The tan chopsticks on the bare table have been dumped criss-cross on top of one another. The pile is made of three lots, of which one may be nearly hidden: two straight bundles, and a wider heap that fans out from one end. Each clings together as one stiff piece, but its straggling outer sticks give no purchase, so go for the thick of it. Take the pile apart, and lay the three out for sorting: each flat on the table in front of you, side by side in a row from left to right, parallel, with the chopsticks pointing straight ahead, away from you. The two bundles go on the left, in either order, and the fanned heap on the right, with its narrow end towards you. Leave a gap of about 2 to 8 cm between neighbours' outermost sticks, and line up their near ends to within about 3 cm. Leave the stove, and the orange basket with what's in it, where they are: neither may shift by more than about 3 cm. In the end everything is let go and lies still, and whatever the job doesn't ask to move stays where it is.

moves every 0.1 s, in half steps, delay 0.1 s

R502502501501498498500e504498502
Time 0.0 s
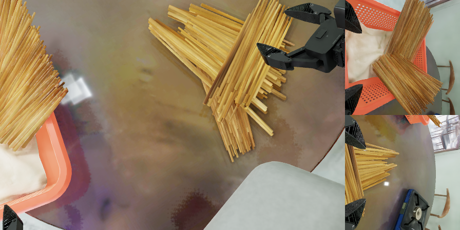C578 R548696341436557552565504576093e603688237 L408696251474558577595502530093e480688157

R503506504503494495500e515496506
R507512508504490488500e532490513
R509518512507484483500e549484519
R510522515510478478500e561476526
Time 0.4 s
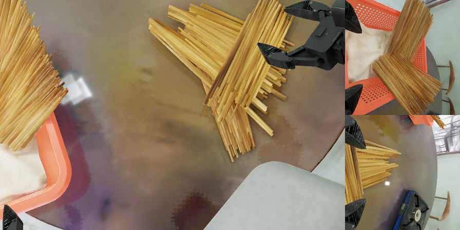C578 R548697343436559550560496580093e609686240 L408696251474558577595502530093e480688157

R515530515510474473500e573468533
R517532514512470470500e581458539
R519536515511466467500e584446547
R520540513509462466500e586436555
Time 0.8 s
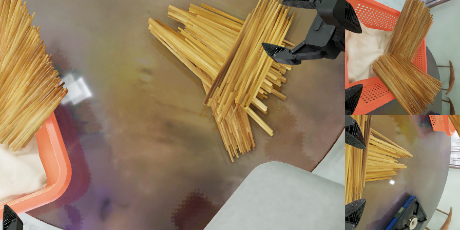C578 R550702346439567542539479590093e623678248 L408696251474558577595502530093e480688157

R521542511509458466500e582424562
R523542508507456465500e577414569
R526540507506456467500e568404575
R524536506506454467500e557396580
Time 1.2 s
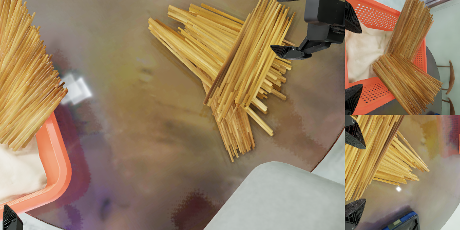C578 R553709348444578529503467594093e638662261 L408696251474558577595502530093e480688157

R525534504504452468500e540390585
R521528502503452470500e525388588
R521524502500454470500e509388589
R517520498498454474500e491390588
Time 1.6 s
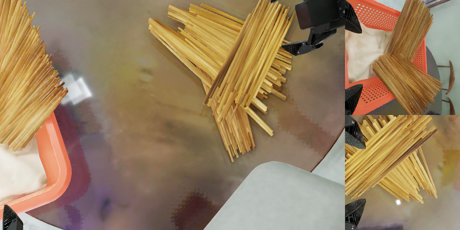C578 R556714348454588513464468588093e644640278 L408696251474558577595502530093e480688157

R513514500499456477500e477396585
R507508499498458478500e463404582
R498502499497460480500e451412578
R492500498495462484500e441422571
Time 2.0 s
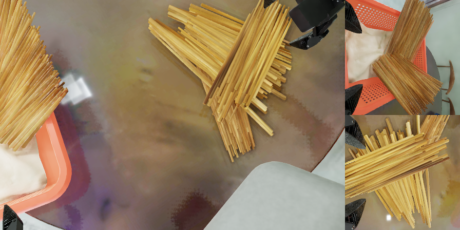C578 R556715348465594499435477572093e638621294 L408696251474558577595502530093e480688157

R488498496494466486500e438430564
R488496498496470486500e438440553
R482496495497472489500e440454545
R483498493498476492500e447464535
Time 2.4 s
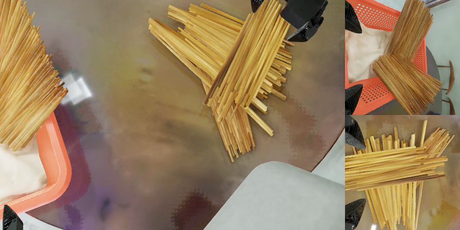C578 R553713346474596488418485556093e626609306 L408696251474558577595502530093e480688157

R485498494497482494500e454472527
R489500494498486495500e464482519
R495502497499492497500e478490511
Re491496504
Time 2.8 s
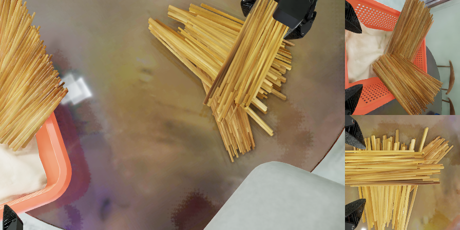C578 R550713345478596485413488547093e619604310 L408696251474558577595502530093e480688157

hold
hold
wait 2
R497518494
R493536487
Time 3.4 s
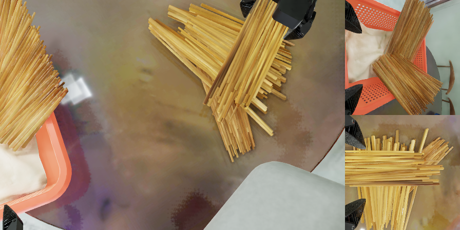C578 R549714345478596485413487547093e618604311 L408696251474558577595502530093e480688157

R491554479
R488560475497500501500
R494542481
R498534487
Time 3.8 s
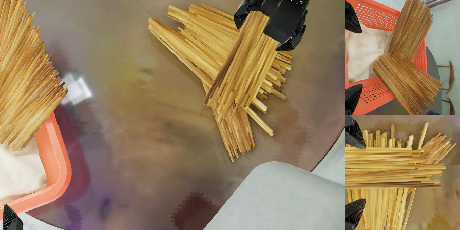C578 R548724341478596483413488548093e614606313 L408696251474558577595502530093e480688157

R492532493
R494536490
R496530491
R498516495
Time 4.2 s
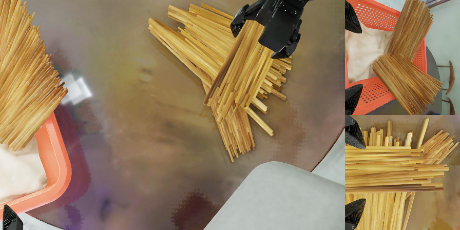C578 R546730339477596483413488548093e611608315 L408696251474558577595502530093e480688157

R496512498
R496514500
R496514498
R498512499
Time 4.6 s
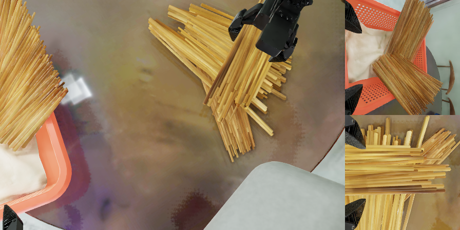C578 R546733339478596483413488548093e609609316 L408696251474558577595502530093e480688157

R496510500
R496510498
R496510498
R497508501
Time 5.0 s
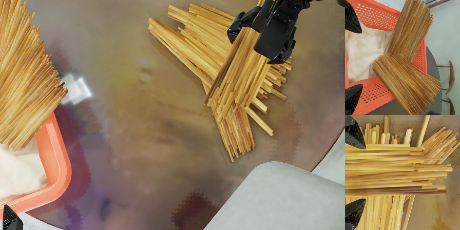C578 R545735338478596483413488548093e608610316 L408696251474558577595502530093e480688157

R499504502
hold
hold
hold
R499500502500500500460
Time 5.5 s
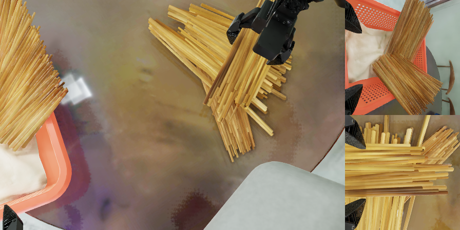C578 R545736338478596483413488548093e608610317 L408696251474558577595502530093e480688157

R499500502500500500460
R500500500500500500460
R498498499500500500460
R498498499500500500460
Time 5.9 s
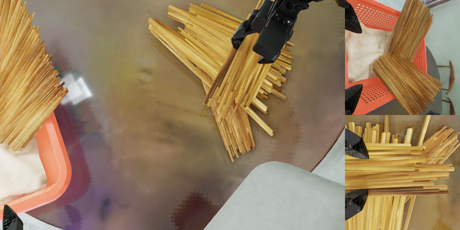C578 R545736339478596484413488548047e608611317 L408696251474558577595502530093e480688157

R498498499500500500460
R501500498498500499461
R501500498500500500460
R499500502500500500460
